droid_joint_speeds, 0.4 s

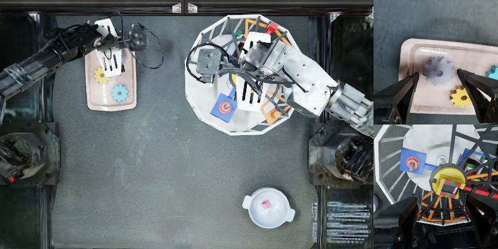R joints -33 5 -5 2 89 -22, 195 -139 236, -1 1 -100, 99 -15 -1, 55. L joints 49 20 19 -4 48 40, 291 206 15, -1 -7 -100, -98 -20 2, 62. Camera 113 0 897, -3 -1 -100, 0 -100 1

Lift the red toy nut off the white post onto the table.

[0.09, -0.01, -0.04, 0.04, 0.04, -0.57, 0.11, 0.00, 0.00, 0.00, 0.00, 0.00, 0.00, 0.01]
